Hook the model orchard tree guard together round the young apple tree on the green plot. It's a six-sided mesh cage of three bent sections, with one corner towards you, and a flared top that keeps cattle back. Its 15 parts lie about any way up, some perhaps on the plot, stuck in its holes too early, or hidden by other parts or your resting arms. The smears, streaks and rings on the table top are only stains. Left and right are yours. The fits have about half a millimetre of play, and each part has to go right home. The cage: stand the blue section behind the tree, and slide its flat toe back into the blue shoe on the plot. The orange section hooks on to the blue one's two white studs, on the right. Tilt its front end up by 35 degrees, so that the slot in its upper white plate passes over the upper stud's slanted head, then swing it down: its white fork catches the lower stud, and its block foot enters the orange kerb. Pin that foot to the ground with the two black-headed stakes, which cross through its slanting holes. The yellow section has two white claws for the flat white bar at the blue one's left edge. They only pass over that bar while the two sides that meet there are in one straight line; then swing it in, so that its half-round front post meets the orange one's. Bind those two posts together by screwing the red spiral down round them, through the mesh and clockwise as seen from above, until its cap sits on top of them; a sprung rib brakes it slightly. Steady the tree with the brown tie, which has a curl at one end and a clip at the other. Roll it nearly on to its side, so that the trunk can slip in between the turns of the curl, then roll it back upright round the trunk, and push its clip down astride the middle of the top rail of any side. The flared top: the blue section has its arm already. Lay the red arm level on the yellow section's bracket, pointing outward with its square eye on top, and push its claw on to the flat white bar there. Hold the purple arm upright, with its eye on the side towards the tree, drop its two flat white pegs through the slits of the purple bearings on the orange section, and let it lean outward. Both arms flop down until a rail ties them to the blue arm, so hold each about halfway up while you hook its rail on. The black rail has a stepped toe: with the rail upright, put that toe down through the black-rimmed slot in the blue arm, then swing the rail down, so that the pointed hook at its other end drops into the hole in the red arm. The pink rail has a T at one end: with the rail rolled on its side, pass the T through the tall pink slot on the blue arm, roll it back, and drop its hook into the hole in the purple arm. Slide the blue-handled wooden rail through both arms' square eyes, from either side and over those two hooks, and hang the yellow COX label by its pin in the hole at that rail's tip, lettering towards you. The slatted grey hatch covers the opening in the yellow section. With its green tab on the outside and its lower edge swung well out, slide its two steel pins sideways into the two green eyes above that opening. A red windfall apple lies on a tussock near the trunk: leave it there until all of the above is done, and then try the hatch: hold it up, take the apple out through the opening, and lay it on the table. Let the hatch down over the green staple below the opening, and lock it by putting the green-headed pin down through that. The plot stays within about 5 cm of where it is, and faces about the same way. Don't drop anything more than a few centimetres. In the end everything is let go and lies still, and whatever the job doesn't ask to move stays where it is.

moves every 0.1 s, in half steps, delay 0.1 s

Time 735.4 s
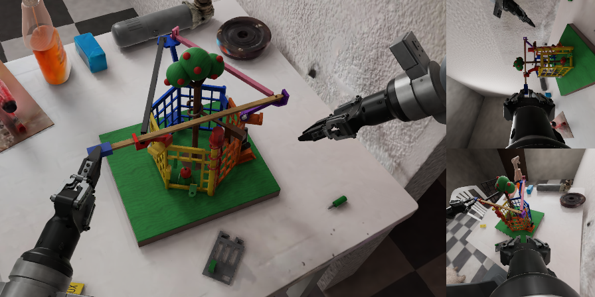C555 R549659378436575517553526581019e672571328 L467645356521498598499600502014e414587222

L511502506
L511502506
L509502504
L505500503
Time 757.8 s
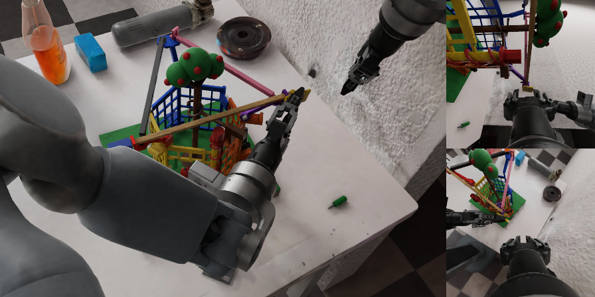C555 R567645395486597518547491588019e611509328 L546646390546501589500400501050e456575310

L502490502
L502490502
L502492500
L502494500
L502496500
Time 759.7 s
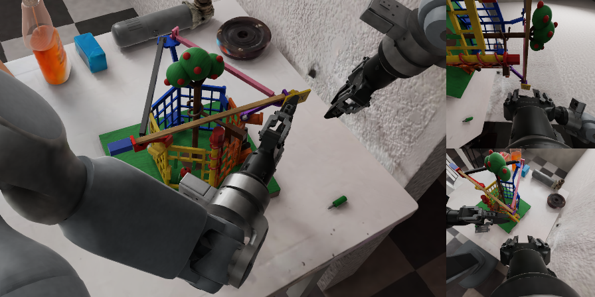C555 R560654386470592525545491589032e620513331 L541645381545501589498400503050e451574307

R466544437504496522500 L472518456482500493500
R466546437504496522500 L467522455478498490500
R470546438504496520500 L468526457476498490500
R472548438503496518500 L469530455475502488500e480472481
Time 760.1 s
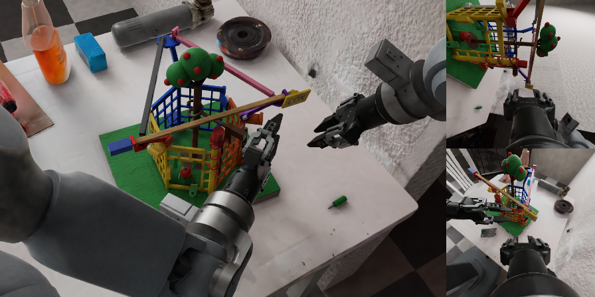C555 R552662376455584528544493590032e628521337 L535650373545511589491402516050e445571302

R472548438503496518500e531566545 L467526455477502486500e484468481
R472546438502496520500e529574546 L466526458477502488500
R468544439502498522500 L467520463479504488480
R470548438504498520500 L466512470479504486480
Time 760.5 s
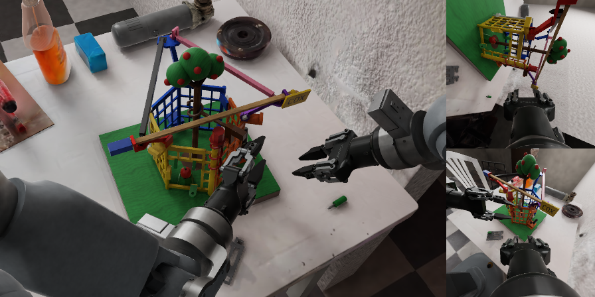C555 R546670366442575531542495591032e631534346 L529654365549520585482407532045e441565297

R470546438503496518500 L467512474479504486486e488460478
R471546440503496518500 L470500481481506485500e494454479
R471546440504496520500e502608542 L469496487483506485500
R473548442504496520500e510616535 L466490492485506484500
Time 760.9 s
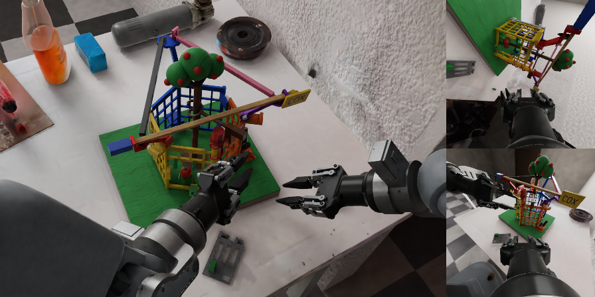C555 R539679355431565532539496592032e628552355 L523654360555525580473415545031e437557291

R472546448504500520500 L466492492483506483500
R470548447504498520500 L463486497485506483500e491466471
R471546444503496518500e518626507 L465488498487506484500e494472477
R474548450505498517500e531632492 L463490499487506484500
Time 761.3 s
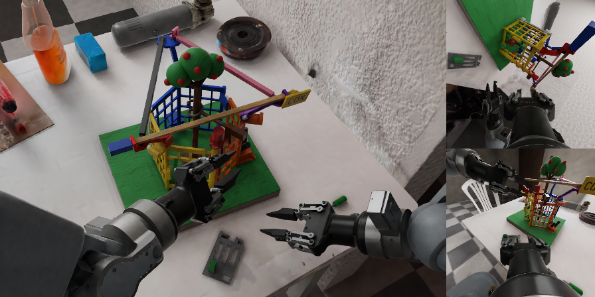C555 R532688343421551533537497593032e628578360 L517651358564526573464427558031e434551284

R473546454506500519500 L463488497486506480500
R473546452504498520500 L463486499488506482500
R472546450506498519500e509618474 L461490497490506481500e460520446
R472548450506498519500e517622460 L458492495490506479500e452532438
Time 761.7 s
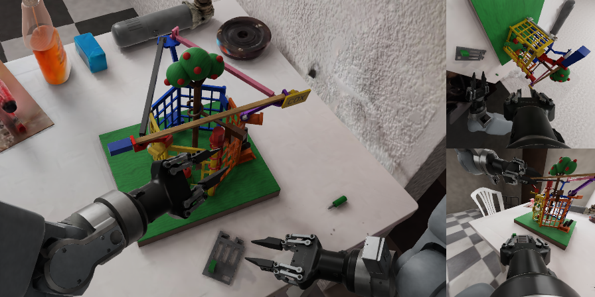C555 R526694334414538533535498594032e629598358 L512648357570523567458437565031e428552275

R476550456505500517500 L458494495490504479500
R485530476504500509500 L451508489490508477500
R497514492e523526480 L436520481489508472500e421708291
Re535510481 L435520490492502479500e463666342
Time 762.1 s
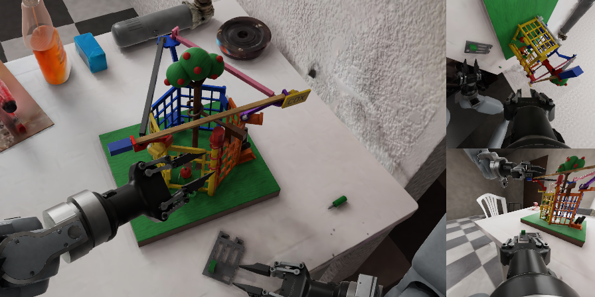C555 R523701328411531533534499594032e631613353 L505650353579515560453452574031e416574251

R503500506 L426522485492502481500e496660358
L419530480492504479500
L422536474492506477500e538662397
Re526508485 L405542469490506477500e550656409
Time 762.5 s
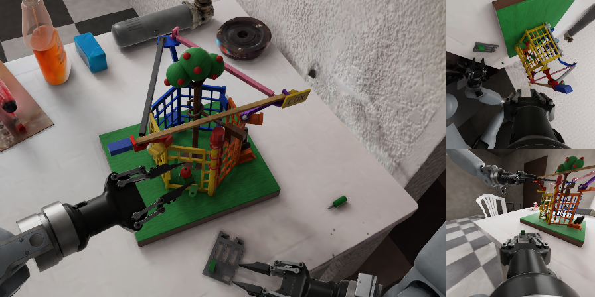C555 R523701329411531533535498594032e635614351 L499652350582508556452459577031e416599233

Re531510480 L390550464487508476500e558646426
L388552464488506478500e554622451
L404546475489502486500e541582470
L434532504491500498500
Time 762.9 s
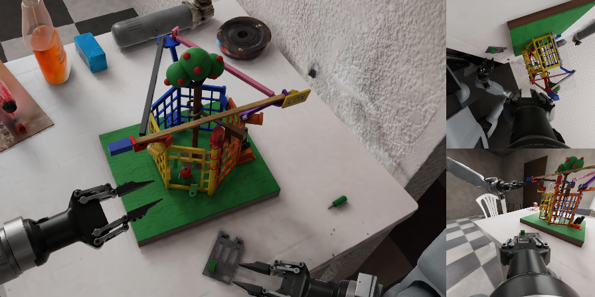C555 R523701329411531534535498594032e638615348 L483660344586502550452471583031e422618226

Re518506488 L466508523494506501500
Re522508486 L469508522494506503500
L473510517494504503500e517530523
L480510512496504501500e517532517
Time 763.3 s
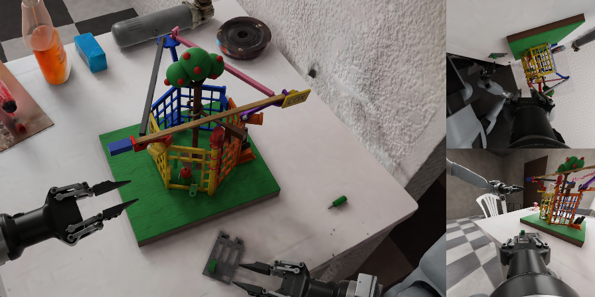C555 R523701329411531533535498594032e640615347 L477661348589505546457473586031e425623229

L484508511498502500500
L485508509496502501500
Re516506487 L489506508
Re518508487 L491506508496502501500
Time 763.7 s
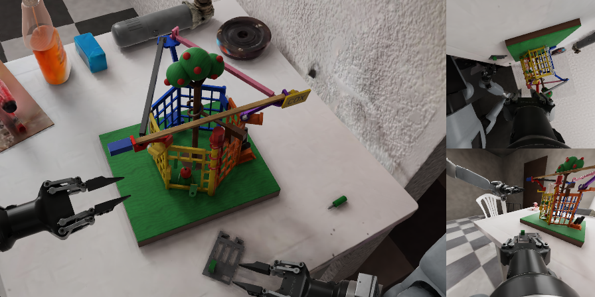C555 R523700328411531533534498594032e641616347 L475662350589506544458474587031e427626232

L491508506
L491504506498502500500e509514515
L496506501e510514508
L498504500
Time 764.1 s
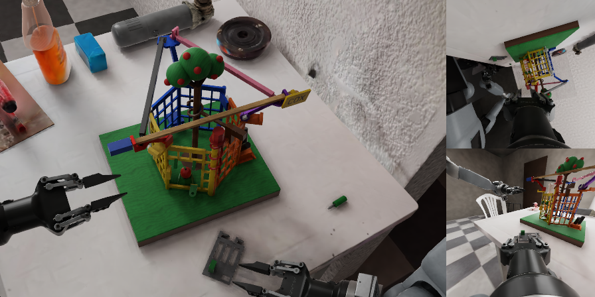C555 R523701329411531533535498594032e643616345 L473662351590506543460475588031e427627234

L500506498
L500506498
L500506498
L500504498
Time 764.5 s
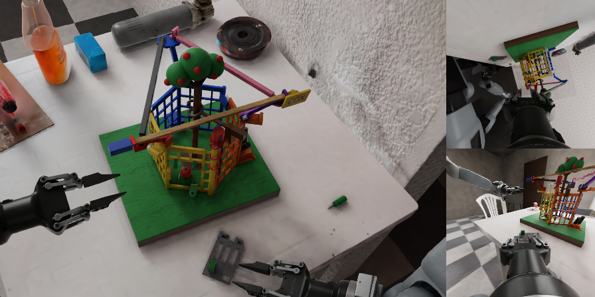C555 R523701329411531533535498594032e642617345 L473662351590507543460475588031e428628235

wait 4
R481506508
R466512514498502502500
R466510514
R474510511e495520493
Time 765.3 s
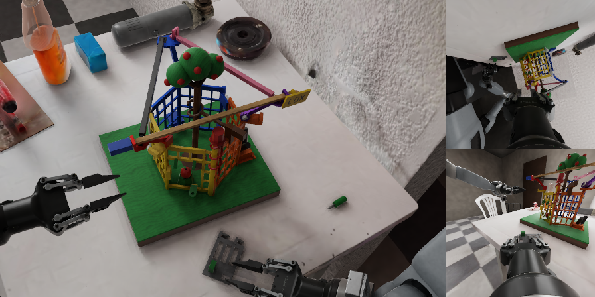C555 R519702330411530534535499594032e640618346 L473663350590507543460475588031e428628235

R477510510e500518490
R482510513
R487508508
R489504506
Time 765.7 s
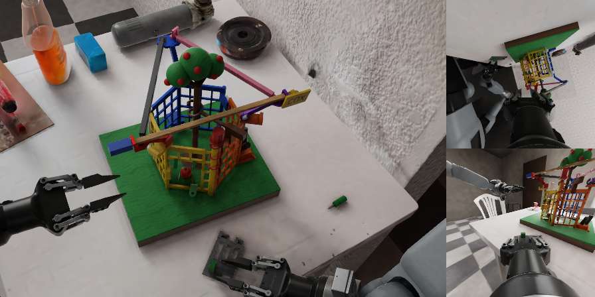C555 R515703332411530534535500593032e638621345 L473663350590507543460475588031e428628235

R491506506
R489506506e502510491
R489506506e504512491
R493504507
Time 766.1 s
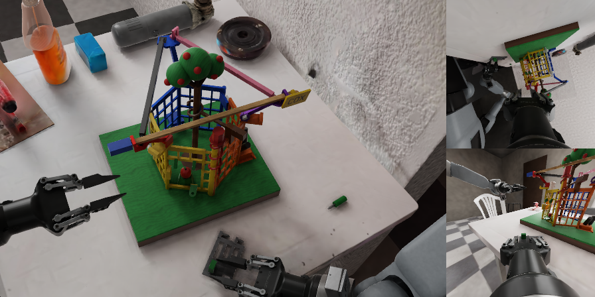C555 R512704333411530534535500594032e638622344 L473663350590507543460475588031e428628235

R495504507
R494504503
R496504503500500500468
R498502502500500500468
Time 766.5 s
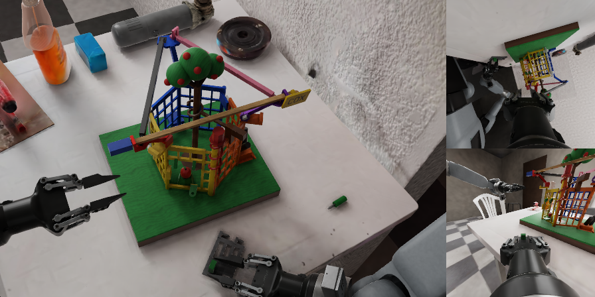C555 R512704333411530534535499594022e637623344 L473663350590507543460475588031e428628235

R500502502500502500478
R500502502500502500483
R500502502500500500483
R500502500500500500483
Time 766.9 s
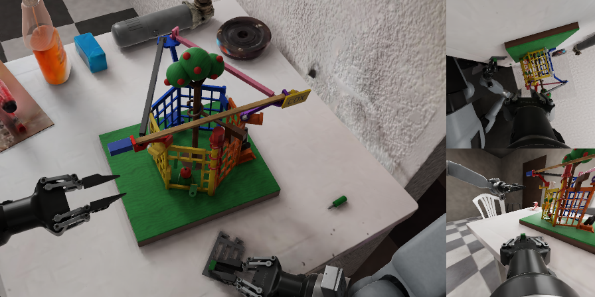C555 R512704333411530534536500593018e638623344 L473663350590507543460475588031e428628235

hold
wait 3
R500478502
R500454502
R481428510498494500490
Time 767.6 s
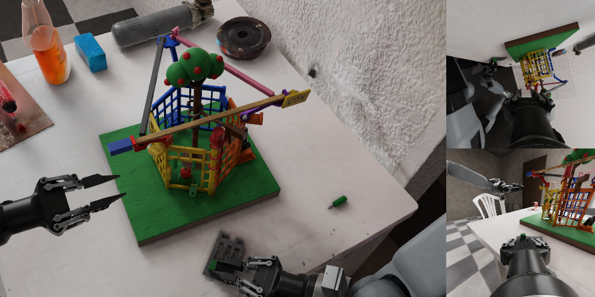C555 R512701333411530534536499593018e638621345 L473663350590507543460475588031e428628235

R462418517498490500490
R441416531503484504490e509460517
R429422534503480504490e501466516
R427428544502482502490
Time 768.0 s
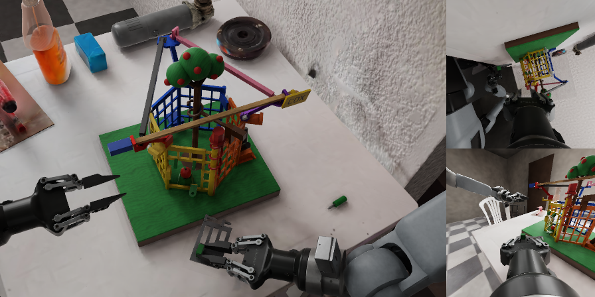C555 R502688337408532524525500597018e639613349 L473663350590507543460475588031e428628235

R424426541502480502490
R422426539502478502490
R425428544502480502490
R455452531505490503490e486490511
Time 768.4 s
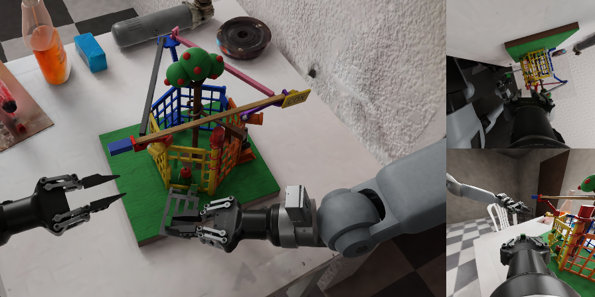C555 R486673345405531509510500600018e635606353 L473663350590507543460475588031e428628235

R484480515e502506498
hold
hold
hold
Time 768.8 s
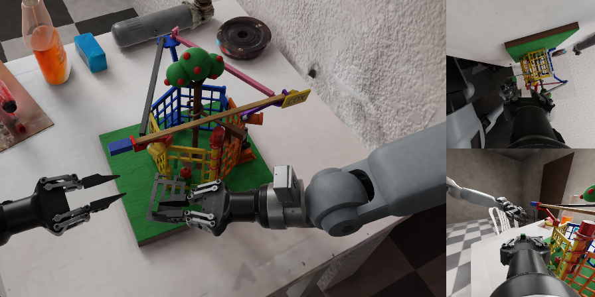C555 R485672345405530509510499600018e634606354 L473663350590507543460475588031e428628235

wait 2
R504498509498500500490
R507498517
R506498519
R503496516498500500490
R503496514
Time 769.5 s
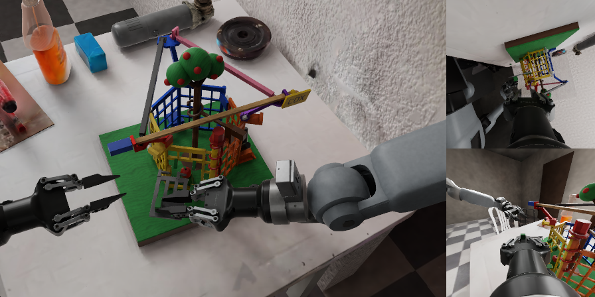C555 R486673347405531508509501600018e635605354 L473663350590507543460475588031e428628235

R501496516
R501496514
R500496512
R499496516
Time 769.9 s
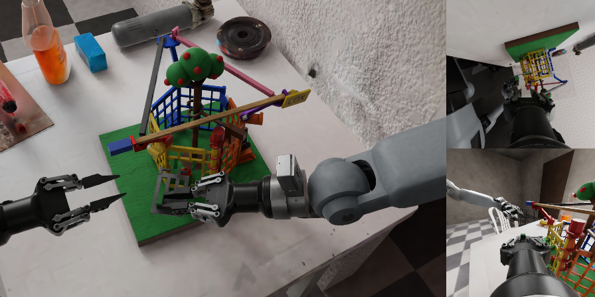C555 R487672350405531508509501600018e636604354 L473663350590507543460475588031e428628235

R499496516
R500496510
R499496506
R498498502
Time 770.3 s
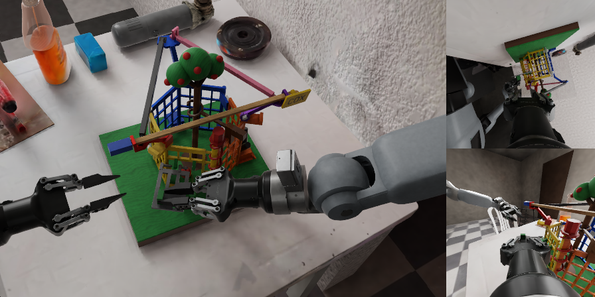C555 R487672351405531508509501600018e636604354 L473663350590507543460475588031e428628235

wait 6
R500498502
R500496502502500498490
hold
hold
hold
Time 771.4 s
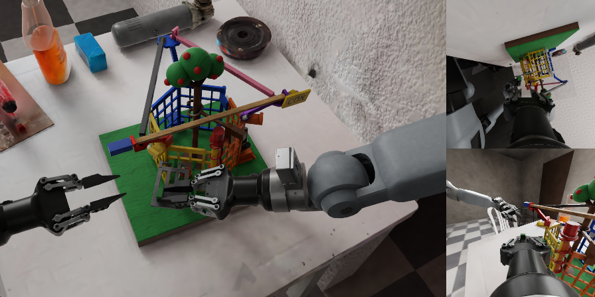C555 R487672352405531509509500600018e636603354 L473663350590507543460475588031e428628235

hold
hold
R502502500
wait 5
R504502499
R506502499
R508502499
R508500497
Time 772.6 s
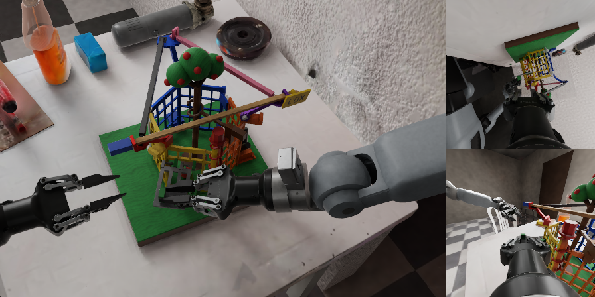C555 R488672352406532509509500600018e637603354 L473663350590507543460475588031e428628235

R508500497
R508500497
R504500499
hold
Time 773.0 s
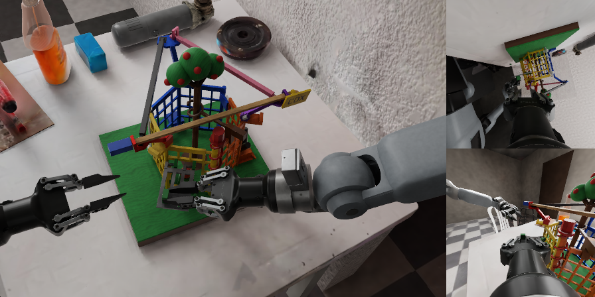C555 R489672352406532509509500600018e638603353 L473663350590507543460475588031e428628235

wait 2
R504500499
R508500499
R510500498
R510500498
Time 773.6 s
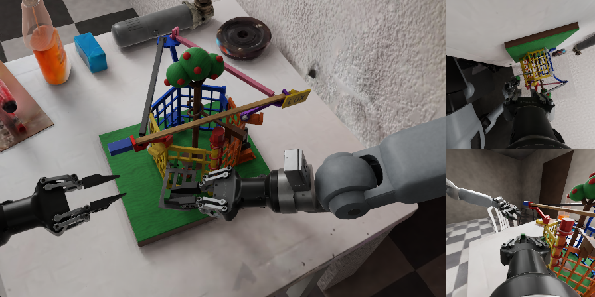C555 R491672352405531509509500600018e639602353 L473663350590507543460475588031e428628235

R510500498
R510500498
R506500499
hold
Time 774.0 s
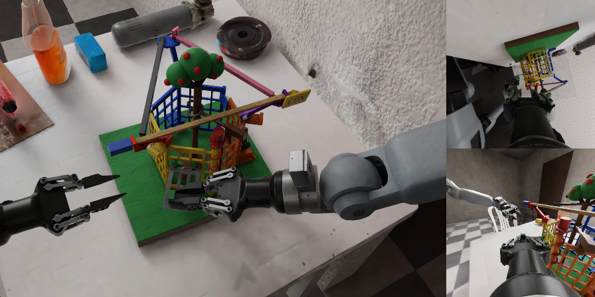C555 R492672351405531509509500600018e640602352 L473663350590507543460475588031e428628235

hold
hold
R500492502485500505490
R501482504471500507490
R500480510466500504490
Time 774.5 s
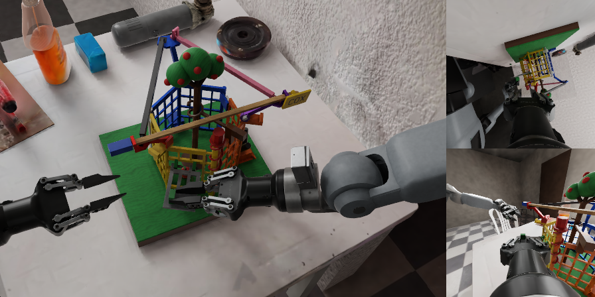C555 R492670351405529505509511599018e641602352 L473663350590507543460475588031e428628235

R500478510466500502490
R499488506482500501490
R501498504e505508495
Re503508495
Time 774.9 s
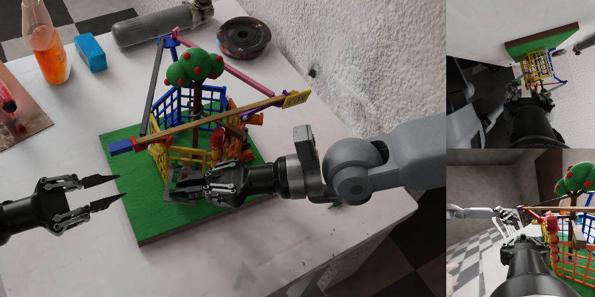C555 R492668352404528501509526596018e642601351 L473663350590507543460475588031e428628235

hold
hold
hold
L513518494494486499500
L524538487489472496500
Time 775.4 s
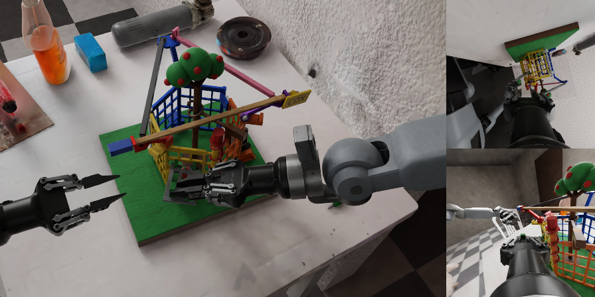C555 R492668353404528501509526596018e643602351 L473665351586507550452478585031e428627229

L539548481487468494500
L545540492489468494500
L547534501491468494500e523514437
L546534508491468494500e531524446
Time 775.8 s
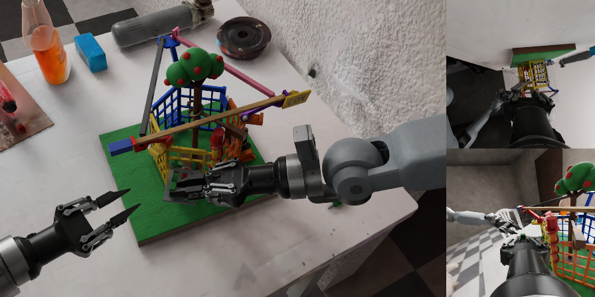C555 R492668353404528501509526596018e643602351 L479674350573510568434486574031e429626218

L545528514491466494500
L542526517491466494500
L544522518493466493500
L542522519493466495500
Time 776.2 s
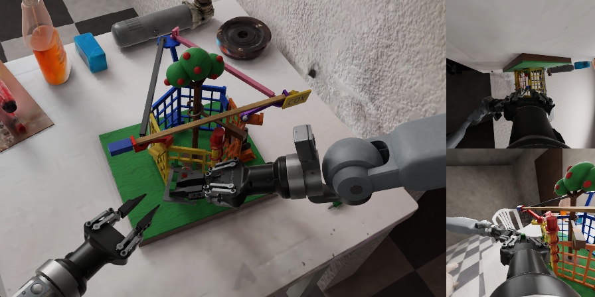C555 R492668353404528501509526596018e643602351 L485682355553513584416493554031e435631210

L540518519493466495500
L538516519495468495500e548544485
L528506511497482496500
L520508509497482496500
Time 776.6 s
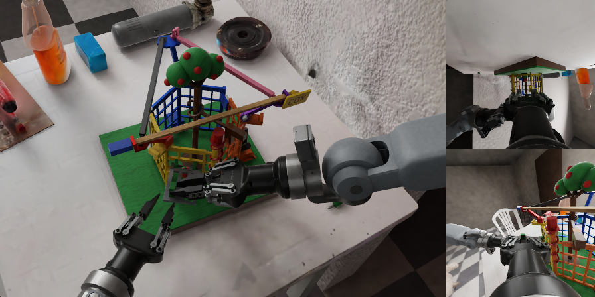C555 R492668353404528501509526596018e643602351 L491686359533516593406497533031e444639206

L509510515496476499500
L524512510495480497500
L514502508498488498500e506510511
L509504506498490498500e498504513
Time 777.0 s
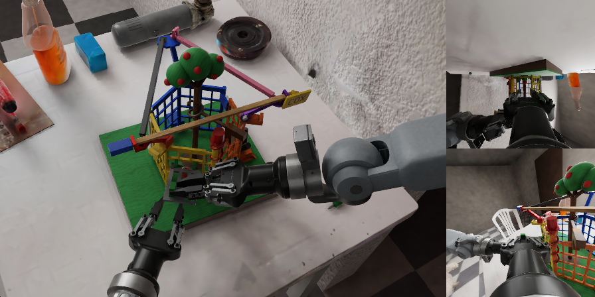C555 R492668353404528501509526596018e643602351 L494689360521518596402499522031e449644206

L506502509498490500500
L512504508500490498500
L509502506500488498500
L507508505498488498500e503508516
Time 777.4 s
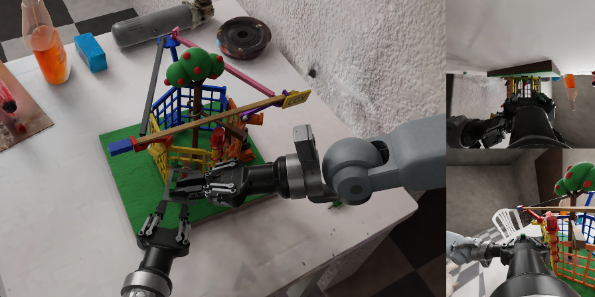C555 R492668353404528501509526596018e643602351 L495690362512520597401500512031e450646209

L509508504498490498500e498506521
L505500507500494500500
L505500503
hold
